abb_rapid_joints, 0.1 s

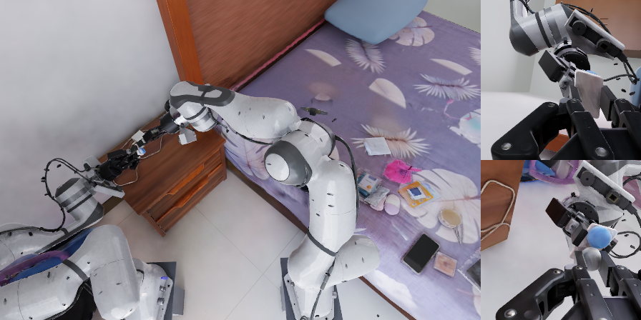R joints 11 36 35 -93 58 129 -55, 462 309 271, -33 84 -42, -63 13 76, 22. L joints -66 -75 114 -139 -39 114 47, 439 330 254, 34 -84 41, 16 -38 -91, 29. Camera -141 -49 1135, 51 -1 -86, -3 -100 -1
T_ROB_R: MoveAbsJ [11.4,36.2,35.3,-92.7,58.3,129.3,-55.0], vmax, fine, tool0;
T_ROB_R: g_MoveTo 22.5;
T_ROB_L: MoveAbsJ [-66.0,-74.7,113.8,-139.5,-38.7,113.5,46.9], vmax, fine, tool0;
T_ROB_L: g_MoveTo 28.7;

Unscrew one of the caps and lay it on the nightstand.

T_ROB_R: MoveAbsJ [10.2,35.3,35.5,-93.5,58.1,128.4,-56.9], vmax, fine, tool0;
T_ROB_R: g_MoveTo 0.3;
T_ROB_L: MoveAbsJ [-66.0,-74.7,113.8,-139.5,-38.8,113.5,46.9], vmax, fine, tool0;
T_ROB_L: g_MoveTo 0.2;
